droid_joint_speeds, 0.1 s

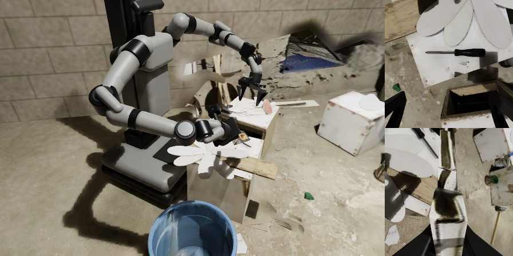R joints -26 64 -24 -101 4 -37 -56, 520 -166 552, 19 76 -62, 70 34 63, 22. L joints -46 64 -44 -118 3 20 -74, 479 147 544, -3 -35 -94, -97 25 -6, 89. Torso joints 200. Base. Camera 723 -850 1064, -40 72 -56, 87 48 0

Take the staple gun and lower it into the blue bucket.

[-0.15, 0.06, -0.01, 0.22, 0.23, 0.14, -0.43, 1.00, 0.03, 0.03, -0.06, -0.08, -0.13, -0.11, 0.06, 0.00, 0.000, 0.000, 0.000, 0.00]
